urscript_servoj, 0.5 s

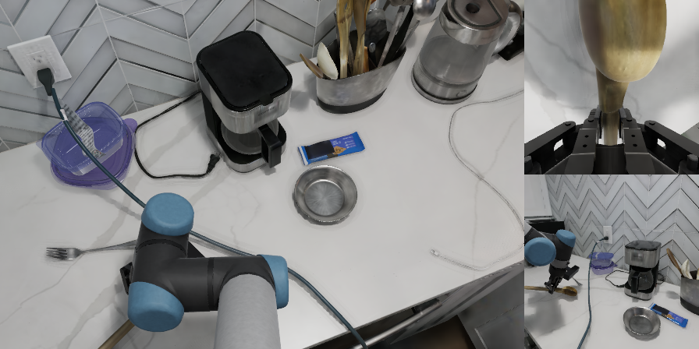R joints -199 -80 129 -121 -73 43, 403 81 45, -17 38 -91, -90 -43 -1, 16. Camera 119 -49 1025, 43 -16 -89, -36 -93 0
servoj([-3.4752, -1.4045, 2.2508, -2.1128, -1.2656, 0.7481])
rq_move(207)

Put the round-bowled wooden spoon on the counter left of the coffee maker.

servoj([-3.4757, -1.3979, 2.2563, -2.1159, -1.2649, 0.7479])
rq_move(254)
